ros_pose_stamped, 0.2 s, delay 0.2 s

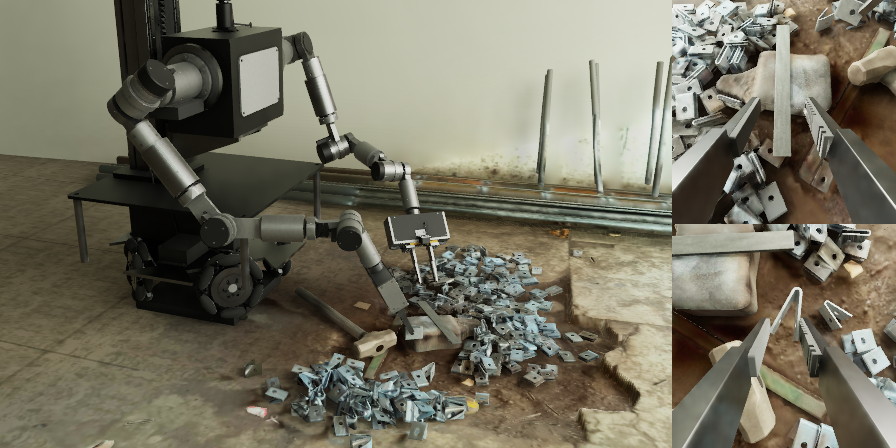R 520 -132 78, 39 25 -89, 54 -84 0, 24. L 514 82 108, 38 -52 -76, -81 -59 0, 37. Camera 906 -1674 910, -32 88 -34, 94 35 0
right_pose: {position: {x: 0.5196, y: -0.1319, z: 0.0777}, orientation: {x: -0.932, y: -0.273, z: -0.229, w: 0.067}}
right_gripper: {position: 0.0236}
left_pose: {position: {x: 0.5139, y: 0.0825, z: 0.1084}, orientation: {x: 0.837, y: -0.427, z: 0.305, w: 0.157}}
left_gripper: {position: 0.0370}

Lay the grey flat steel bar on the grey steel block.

right_pose: {position: {x: 0.5171, y: -0.0460, z: 0.0815}, orientation: {x: -0.908, y: -0.333, z: -0.238, w: 0.090}}
right_gripper: {position: 0.0000}
left_pose: {position: {x: 0.4577, y: 0.1594, z: 0.1347}, orientation: {x: 0.839, y: -0.429, z: 0.299, w: 0.154}}
left_gripper: {position: 0.0373}
